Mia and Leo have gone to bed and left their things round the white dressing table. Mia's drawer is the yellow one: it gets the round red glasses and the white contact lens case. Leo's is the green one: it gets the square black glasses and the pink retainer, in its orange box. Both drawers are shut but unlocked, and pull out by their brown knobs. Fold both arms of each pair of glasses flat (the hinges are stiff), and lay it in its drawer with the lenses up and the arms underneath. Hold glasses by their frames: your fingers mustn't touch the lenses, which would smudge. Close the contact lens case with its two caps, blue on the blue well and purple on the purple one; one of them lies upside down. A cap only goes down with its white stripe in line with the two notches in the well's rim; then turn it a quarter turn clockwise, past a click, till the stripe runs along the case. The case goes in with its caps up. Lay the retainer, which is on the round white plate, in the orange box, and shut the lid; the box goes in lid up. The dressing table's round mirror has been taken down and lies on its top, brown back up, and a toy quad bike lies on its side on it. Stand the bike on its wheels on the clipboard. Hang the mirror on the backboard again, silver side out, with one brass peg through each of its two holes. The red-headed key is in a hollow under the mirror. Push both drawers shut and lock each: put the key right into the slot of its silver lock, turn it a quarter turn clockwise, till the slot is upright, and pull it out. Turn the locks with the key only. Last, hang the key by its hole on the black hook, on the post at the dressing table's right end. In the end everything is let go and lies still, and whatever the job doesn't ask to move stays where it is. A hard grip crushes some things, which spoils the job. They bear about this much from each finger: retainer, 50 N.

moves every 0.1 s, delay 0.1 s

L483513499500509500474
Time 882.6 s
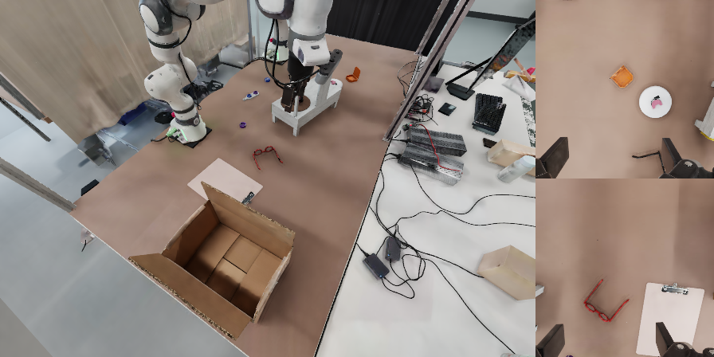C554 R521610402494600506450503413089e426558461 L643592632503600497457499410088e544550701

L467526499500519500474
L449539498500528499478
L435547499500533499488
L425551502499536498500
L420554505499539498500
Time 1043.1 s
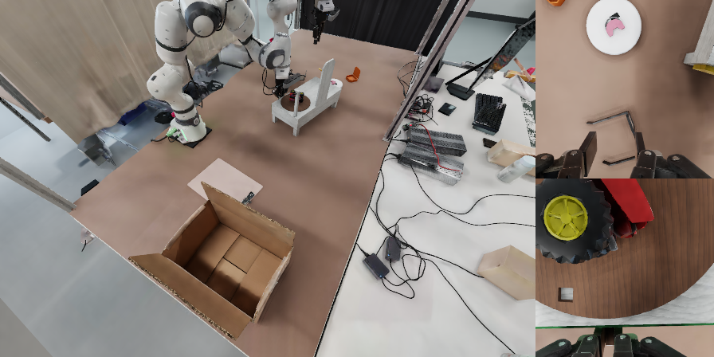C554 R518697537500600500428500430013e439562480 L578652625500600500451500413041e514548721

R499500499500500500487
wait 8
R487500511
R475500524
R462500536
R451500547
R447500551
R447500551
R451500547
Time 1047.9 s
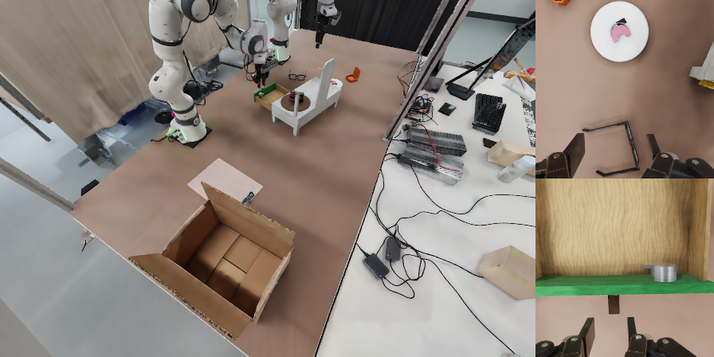C554 R488692569498600503428501430036e429556491 L582657624500600499458499409063e517547717

R507472471493509498500 L553585467501479501500
R516470448491515499500 L551579465500480501500
R521467434490519499500 L549574465500481501500
R521460426490522498500 L542560469500485500500
R519455423490524498500 L535549474500488500500
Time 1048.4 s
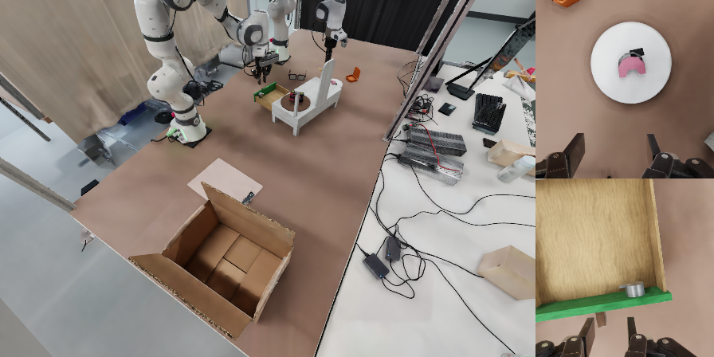C554 R490679557498600496418496443036e413551494 L600687616500600500485500401063e542551694

R515451420490527497500 L525531481499492500500
R512449419491528496500 L517517486499495499500
R507450419493530496500 L511508491
R502451418494532496500 L508503493
R495457417497536496500 L507502495
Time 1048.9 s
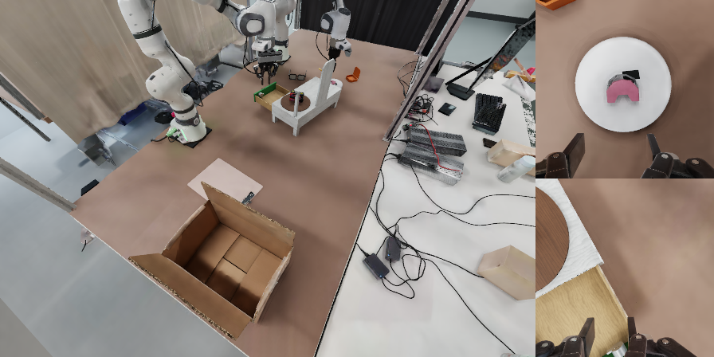C554 R496664527497599487403493476036e394549501 L606697612498600501494500400063e553556686

R490462417499540496500 L506503496
R481472420504544495500 L504504497
R475481423507547494500 L503504497
R473490440509541494500 L502504498
R473496455509534495500 L501502498
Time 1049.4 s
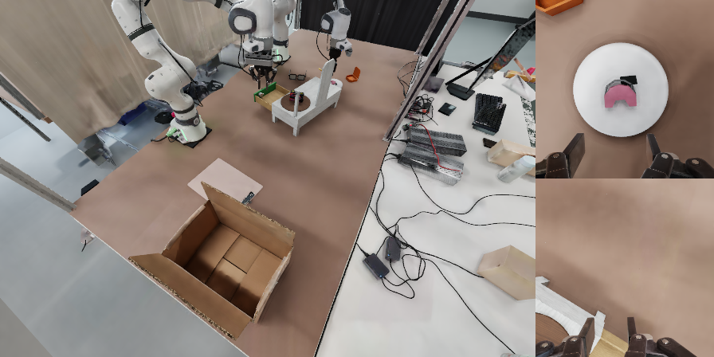C554 R492652496497600493404499527036e379551507 L607697611500600500494500400063e553556686

R481498477506522497500
R488499491502513498500
R495498499500507499500
R499498501500504500500
R500499502
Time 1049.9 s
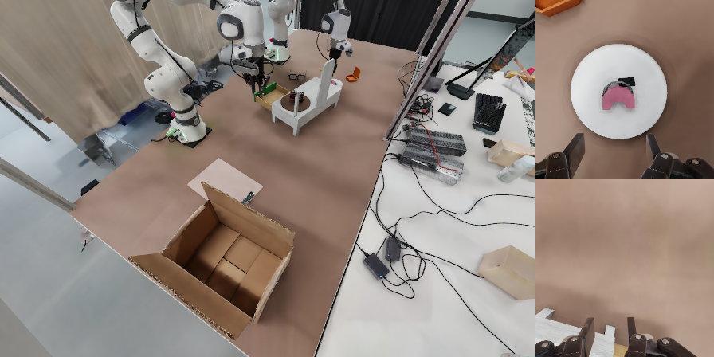C554 R486652487500600499412501547036e372553510 L608697610500600500494500400063e554557685

R501499503
R501500503
R501500503
R501500502
hold
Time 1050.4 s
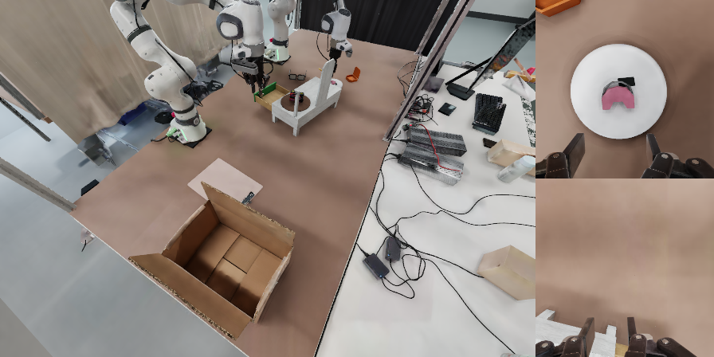C554 R486652487500600499413501549036e371554510 L608697610500600500494500400063e554557685

hold
hold
hold
hold
R501498499
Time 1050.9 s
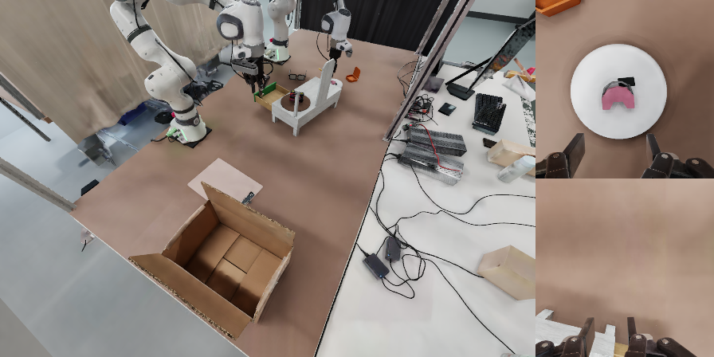C554 R486652488500600500413500550036e371553510 L608697610500600500494500400063e554557685

R501498499
R501498499
hold
hold
L509512501500498500500
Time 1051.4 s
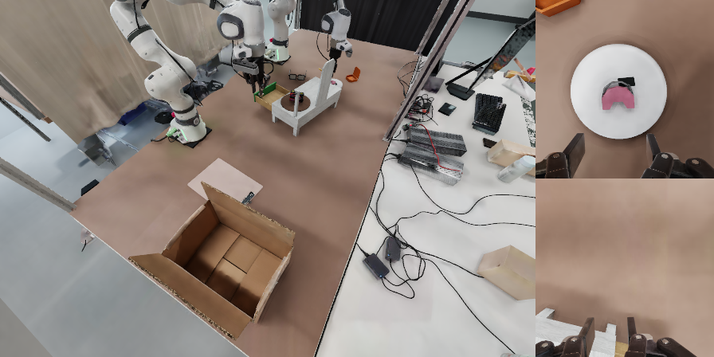C554 R486652488500600500413500549036e372553509 L608697610500600500494500400063e554557685

L519525501500496500500
L522533500500495500500
L522538497500496500500
L516536494
L511532492
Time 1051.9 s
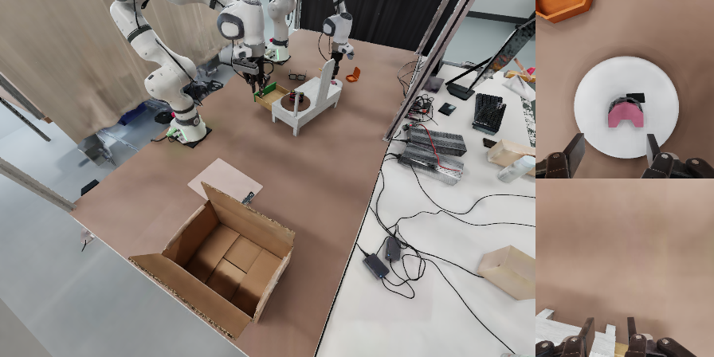C554 R486652488500600500413500549036e372553509 L612703612500600500499501400063e557559683

L507528491
L506525492
L505519493
L505513494
L504509495
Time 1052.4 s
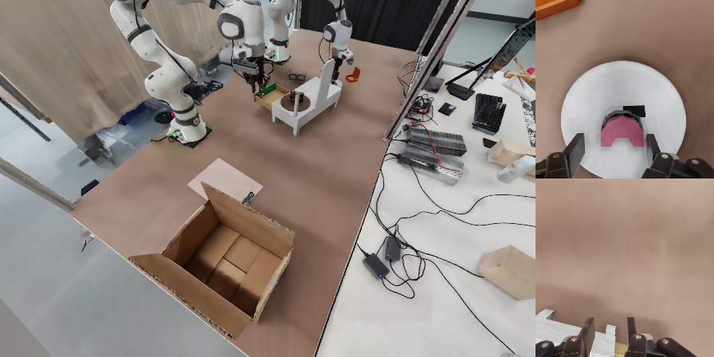C554 R486652488500600500413500549036e372553509 L614711611500600501499501400063e562563679

L504507495
L504506495
L504506496
L503506496500499500460
L502506497500499500460
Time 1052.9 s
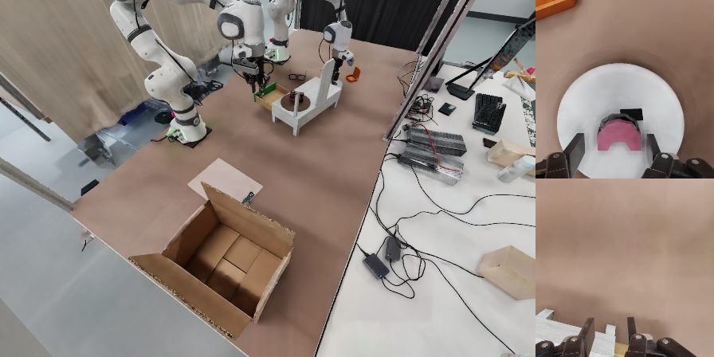C554 R486652488500600500413500549036e372553509 L614712611500600500499500400061e563564678

L501504498500500500460
L501502500500500500460
L500503503500500501460
L500503503500500501460
L500503503500500501460
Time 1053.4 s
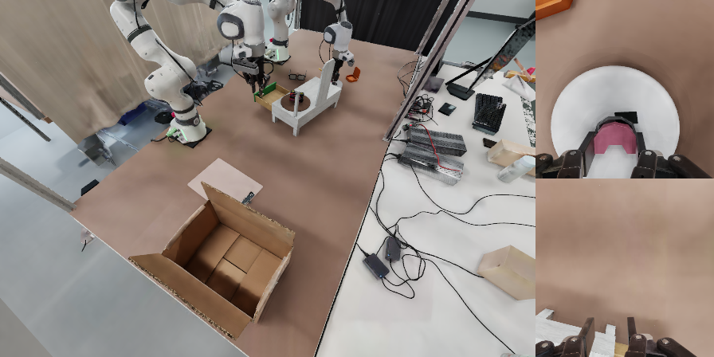C554 R486652488500600500413500549036e372553509 L615712609501600500499500400042e563565677

L500503503
L500503503
L500503503
L500503503
L500503503
L500503503
L500503503
L500503503
L500503503
L500503503
L500503503
L500503503
L500503503
L500503503
L500503503
L500503503
L500503503
L500492503
L500481503
L502471503500496501490
L504460503501493501490
L507457503501487500490
L510458504502481500490
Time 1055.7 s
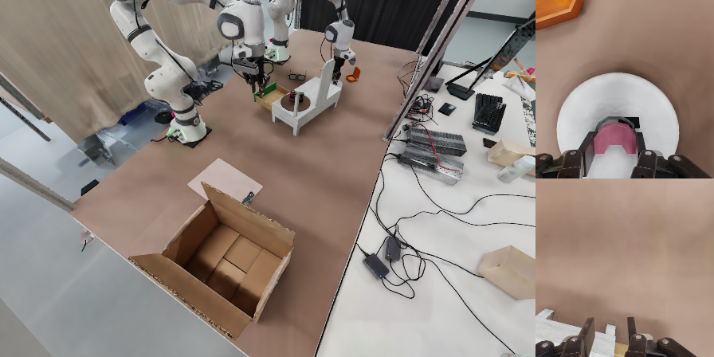C554 R486652488500600500413500549036e372553509 L617709610501600500504500400042e563564678

L512466505502476499490
L513473505502473500490
L516478504502467500490
L520479503503463500490
L525480502503458499490
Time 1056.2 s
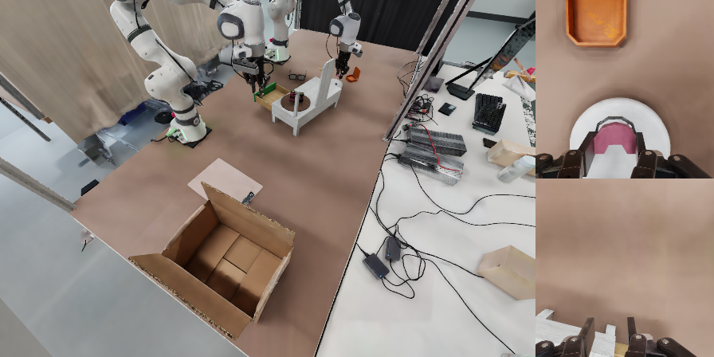C554 R486652488500600500413500549036e372553509 L625702613502600503536502407042e561562680

L529482500503454499490
L531484499503452499490
L532485499503451499490
L532485499503451499490
L532485498503451499490
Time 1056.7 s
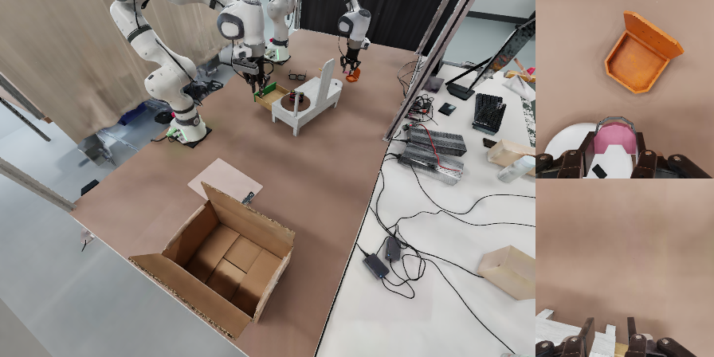C554 R486652488500600500413500549036e372553509 L639698616503600508583503444042e563565677

L532485497503451499490
L533485497503451499490
L530486496503455500490
L527486495502459500490
L521487493502466500490
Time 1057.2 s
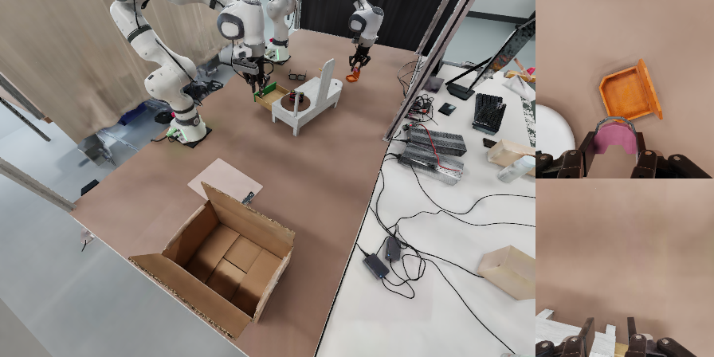C554 R486652488500600500413500549036e372553509 L653695619499599513600500502042e567571672

L516488493501472500490
L507489492501482501490
L500490491500490502490
L495490491500495502490
L493490492499497502490
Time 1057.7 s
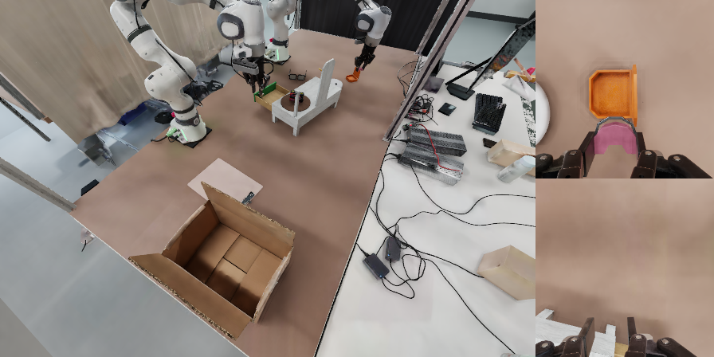C554 R486652488500600500413500549036e372553509 L660694619498599514596498529042e571576669

L493490493
L493489494
L494490495
L495492497
L496495499
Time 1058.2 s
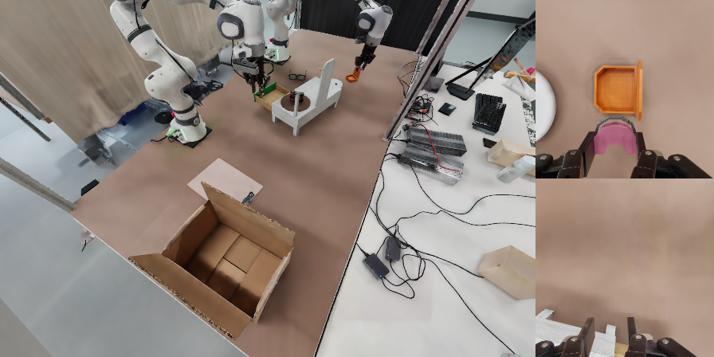C554 R486652488500600500413500549036e372553509 L659693617496599514595499531042e571576669

L497497501
L498498502
L498498502
L498499502
L498500502
